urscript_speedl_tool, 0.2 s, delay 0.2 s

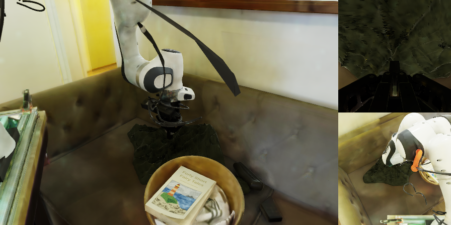R -1 529 780, -2 100 0, 79 1 -61, 0. Camera 663, 0 48 88, 100 1 0

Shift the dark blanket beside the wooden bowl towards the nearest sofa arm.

speedl(in_tool([0.000, -0.002, -0.001, 0.00, 0.00, 0.00]), a=5)
rq_move(255)
